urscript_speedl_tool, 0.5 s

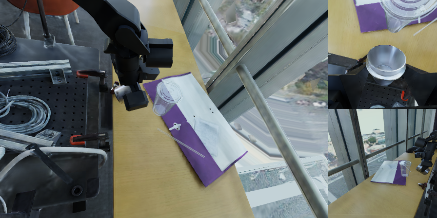R 25 413 335, 17 97 18, 39 10 -91, 64. Camera 518, 28 79 55, 94 -33 0

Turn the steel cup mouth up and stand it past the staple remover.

speedl(in_tool([0.013, -0.053, -0.001, 0.05, 0.18, -0.08]), a=5)
rq_move(186)
